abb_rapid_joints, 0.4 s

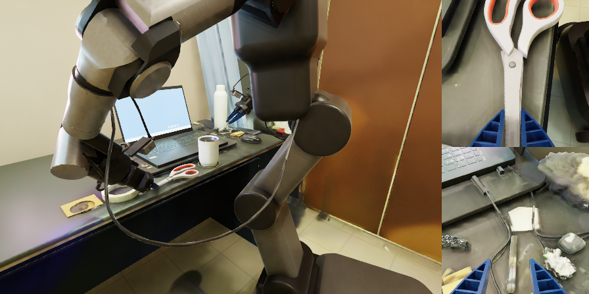R joints 6 -52 -7 -67 68 -62 -7, 319 -410 67, 53 55 -64, 72 -70 0, 35. L joints -33 62 -65 -63 -42 -57 36, 280 235 12, -7 -72 -69, -99 10 0, 14. Camera -188 720 378, 42 -84 -35, -90 -44 0
T_ROB_R: MoveAbsJ [6.4,-51.6,-6.7,-67.4,67.6,-61.8,-7.3], vmax, fine, tool0;
T_ROB_R: g_MoveTo 35.1;
T_ROB_L: MoveAbsJ [-33.4,61.5,-65.4,-62.9,-42.4,-57.3,35.8], vmax, fine, tool0;
T_ROB_L: g_MoveTo 14.1;

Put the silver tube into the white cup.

T_ROB_R: MoveAbsJ [4.4,-49.7,-5.7,-64.4,68.5,-61.2,-8.9], vmax, fine, tool0;
T_ROB_R: g_MoveTo 21.7;
T_ROB_L: MoveAbsJ [-33.8,64.9,-65.7,-68.5,-42.8,-55.8,33.0], vmax, fine, tool0;
T_ROB_L: g_MoveTo 31.3;
